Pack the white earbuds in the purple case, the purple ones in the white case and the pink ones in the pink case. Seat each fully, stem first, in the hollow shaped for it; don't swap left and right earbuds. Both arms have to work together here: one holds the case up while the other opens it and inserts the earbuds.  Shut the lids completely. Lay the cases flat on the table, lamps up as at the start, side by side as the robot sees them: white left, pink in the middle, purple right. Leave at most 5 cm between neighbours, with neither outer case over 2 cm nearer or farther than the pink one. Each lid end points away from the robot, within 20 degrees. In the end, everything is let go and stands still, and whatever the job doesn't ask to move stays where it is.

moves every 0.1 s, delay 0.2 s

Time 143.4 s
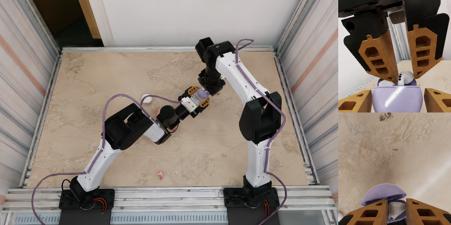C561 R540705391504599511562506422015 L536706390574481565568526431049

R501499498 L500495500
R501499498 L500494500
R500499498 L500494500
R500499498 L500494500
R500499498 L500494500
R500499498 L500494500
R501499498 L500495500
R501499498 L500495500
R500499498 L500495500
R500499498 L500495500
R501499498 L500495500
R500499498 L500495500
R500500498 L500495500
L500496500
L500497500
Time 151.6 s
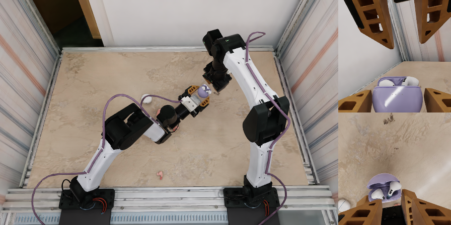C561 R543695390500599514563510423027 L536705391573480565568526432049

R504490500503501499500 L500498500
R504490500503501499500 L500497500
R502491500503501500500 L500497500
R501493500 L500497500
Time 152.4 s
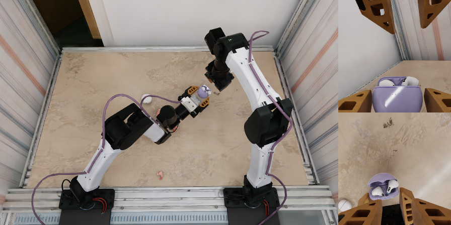C561 R544692390501599516563512423027 L536706390573480565568527432049

R499502501 L500497500
R499502501 L500497500
R499502500 L500497500
R499503500 L500497500
R499503500
R499503500
R499503500
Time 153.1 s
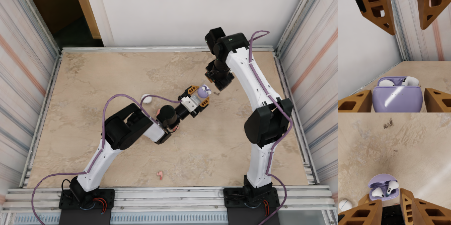C561 R544692390501599516562512423027 L536705390573480565568527432049

R499503500
R499503500
R499503500
R499502500
R499502500
R499502500
R501492502501498501500 L500500499
R502481504503497503500 L500500498499502500490
R507468494504492508506 L499501492497507502490
R512461483503487514506 L499502485496512504490
R507476467501479520510 L497505474492518507490
R499487458502472525508 L495508470489522508490
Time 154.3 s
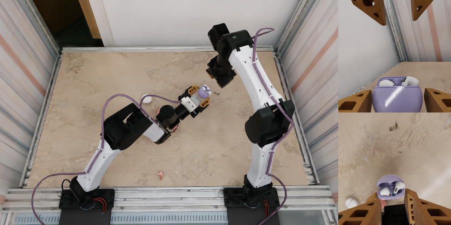C561 R545687391497598519563517424031 L536704389576480562565527429049

R485502454504467530511 L491513464486525509490
R474508463509465533508 L490516460484526509490
R467512467513466536511 L487521455481527509490
R463510468517467537508 L486522452480528509490
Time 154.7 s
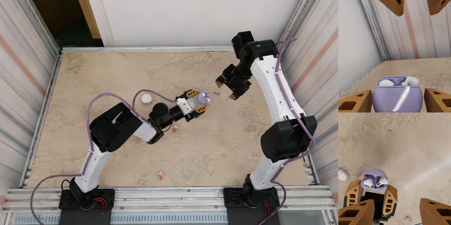C561 R550687376475596511572526435044 L534703379588489547548527417049

R459506467521468538512 L482521450479527509490
R457503466524469539508 L479520448479527509490
R458503473527468537510 L481518454480523508490
R461505479529468535507 L484517462482519507490
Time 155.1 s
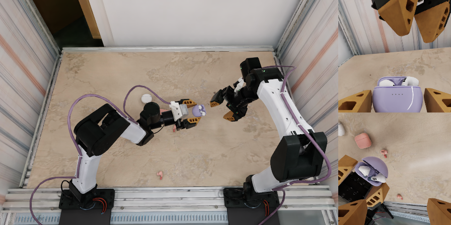C561 R543697361445583503574551456059 L528705366597501524524517404049

R467505494527473529506 L490517476486512505490
R472505502523478523500 L493517486488507505490
R476499507519485517500 L496515494491503504490
R478499506513490513500 L496514497492501504490
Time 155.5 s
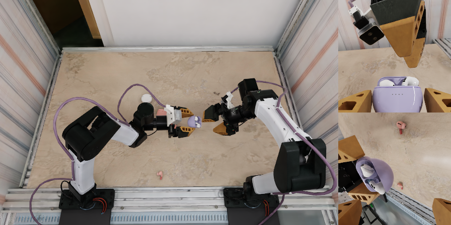C561 R535704352425566498565574483068 L524705355600506507506508400049

R482496502509492510500 L496512499493501503490
R486494501506494509500 L496512499493500503490
R489494501505495508500 L497510500494500503490
R490494499504495507500 L499508500496500502490
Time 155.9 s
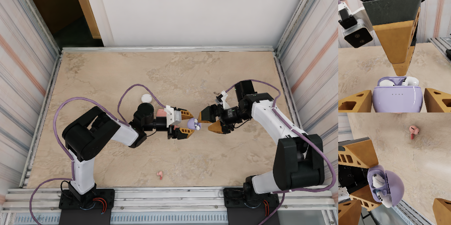C561 R532706354421561499561579495069 L524706354600507504504504400049

R491495498503495507500 L500505500
R491495498502495507500 L500504500
R492496498502496506500 L500503500
R494496498502497504500 L500503501
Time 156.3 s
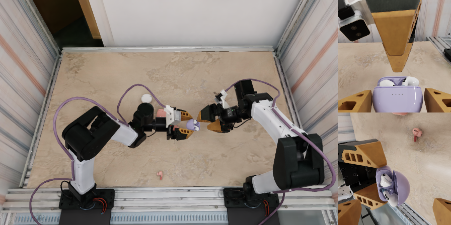C561 R531705354419559499559581497069 L523708354600509504504501400049

R497497498501499502500 L500503500
R499498499 L500503500
L500503500
L500503500
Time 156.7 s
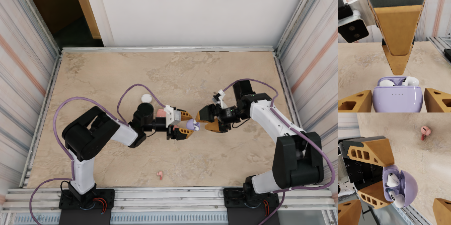C561 R529705354417556497556583500069 L523708354600509504504500400049

L500503500
L500503500
L500502500
L500502500
L500502501
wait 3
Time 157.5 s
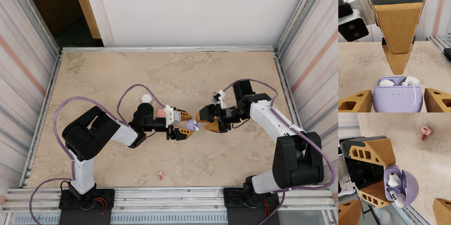C561 R529705354417555497555583500069 L523708354599510504504500400049

hold
hold
hold
hold
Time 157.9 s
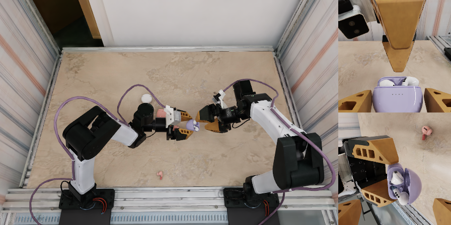C561 R529704353417555498555583500069 L523709354599510504504500400049

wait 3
R502507492500498502495
R504514483499495504495
R503519476499494506491
R501517476499494508491
R497514484501495507491
R493510494503497506491
